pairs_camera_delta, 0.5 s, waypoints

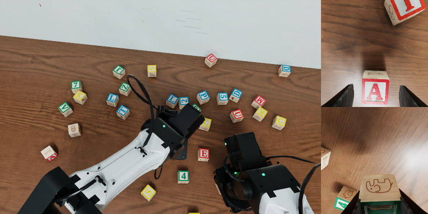R 166 204 678, -7 30 95, 37 89 -25, 29. L 20 113 760, 3 17 98, 100 6 -4, 48. Camera 777, 3 -46 -89

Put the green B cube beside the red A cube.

R: position x=-4 y=-8 z=-11 rotation rx=+1.2 ry=-5.8 rz=-18.7 grip=-11 | L: position x=-17 y=-36 z=-35 rotation rx=+3.3 ry=+2.2 rz=-2.0 grip=+1
